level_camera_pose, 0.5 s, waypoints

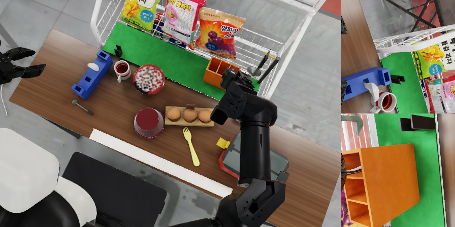R 220 1076 414, 9 80 59, -90 -19 40, 4. L -427 990 424, 49 71 51, 71 0 -70, 57. Camera 1249, 0 97 24, 100 0 0
R555769354509580559410481540004 L393747356549571551571500430057

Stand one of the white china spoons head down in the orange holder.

R556771354510580559411481541019 L393747356549571551571500430058
